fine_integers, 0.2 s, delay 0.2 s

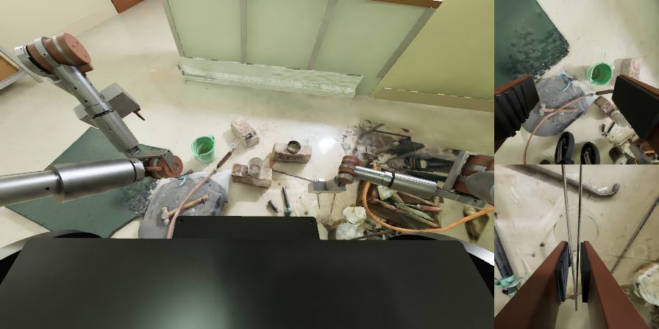R 446 -388 101, 17 -6 -98, -2 -100 6, 10. L 589 442 465, 30 0 -95, 60 -77 19, 72. Base. Camera 154 -1 930, 48 0 -88, 1 -100 1
44570,-38782,10059,30659,-222,2674,1017,58908,44174,46484,28301,10102,4290,7197,0,0,0

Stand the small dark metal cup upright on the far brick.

63330,-37550,14410,29484,-5725,4713,0,58911,44159,46487,28308,10097,4309,7197,-1,-1,7
